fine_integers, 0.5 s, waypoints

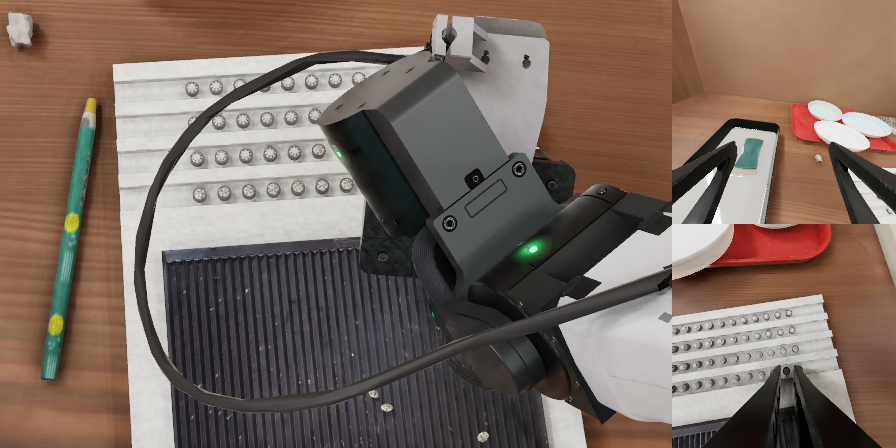R 275 -104 36, 59 -3 -81, -5 -100 0, 14. L 243 265 178, 100 5 -9, 6 -99 11, 95. Camera 4 8 730, 33 -7 -94, 1 -100 7
27529,-10368,3647,29751,-828,9673,1400,24330,26493,17773,22744,1823,20911,9540

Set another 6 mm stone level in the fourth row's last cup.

25521,-10526,5906,29512,-1045,10368,1470,24330,26498,17783,22731,1821,20929,9540
